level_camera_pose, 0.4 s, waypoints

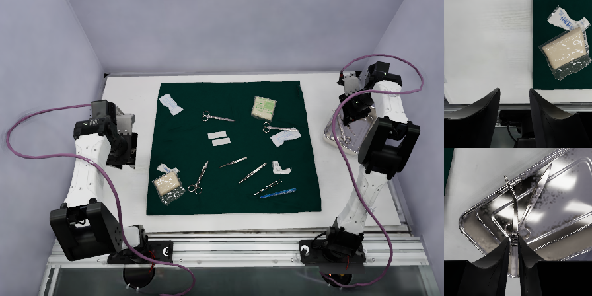R 461 874 612, -17 94 30, 92 4 38, 11. L -306 811 401, 0 96 28, 100 0 1, 38. Camera 963, 0 87 49, 100 0 0
R615719403483594530592504538011 L423703350500596528600500501038

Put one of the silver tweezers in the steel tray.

R631726414500592538600500501000 L424703350500596528600500501038
